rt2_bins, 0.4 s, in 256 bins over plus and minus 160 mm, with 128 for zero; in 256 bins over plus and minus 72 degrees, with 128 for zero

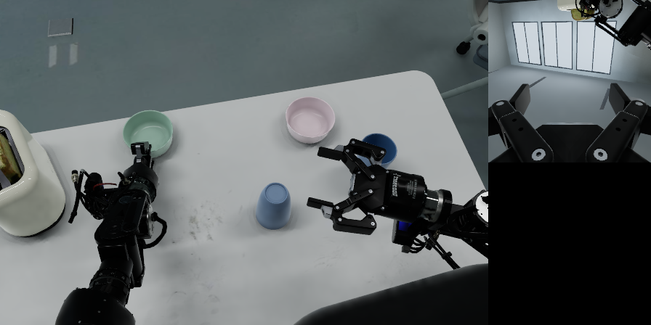R 370 -111 289, 45 89 0, -89 45 1, 87. L 612 169 35, 81 -11 -57, 57 -8 82, 38. Camera 87 60 914, 46 -10 -88, -21 -98 0

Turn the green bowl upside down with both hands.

0 128 128 128 128 128 128 0 128 128 128 128 129 128 255
